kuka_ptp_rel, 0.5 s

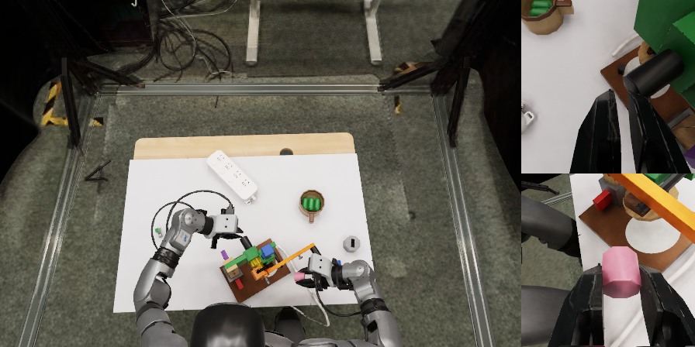R joints -11 -55 25 12 30 -3 68, 188 -150 132, 3 83 -56, 95 -20 -25, 24. L joints -55 36 -40 28 -11 9 -70, 308 19 167, -7 -76 -65, -99 10 -1, 9. Camera 65 -42 1196, 38 0 -92, -3 -100 -1

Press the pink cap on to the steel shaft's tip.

R: PTP_REL {A1 12.51, A2 3.09, A3 -3.82, A4 -9.33, A5 12.00, A6 5.42, A7 -10.09}
R: GRIP(0.0)
L: GRIP(8.3)
